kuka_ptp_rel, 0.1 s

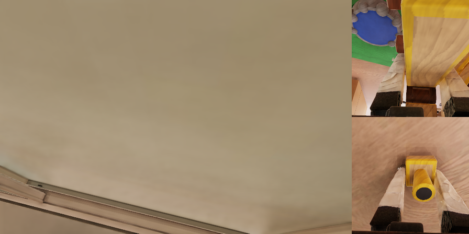R joints -42 140 -67 -35 29 102, 126 -638 23, -10 -13 -99, -81 59 1, 31. L joints -65 135 -100 41 57 6, 131 -11 177, -9 24 -97, -97 -24 3, 31. Camera 521 97 952, -45 -9 -89, -19 98 0

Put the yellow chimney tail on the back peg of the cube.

R: PTP_REL {A1 -0.21, A2 -2.49, A3 3.00, A4 0.86, A5 1.51, A6 -2.11}
R: GRIP(0.0)
L: GRIP(0.0)
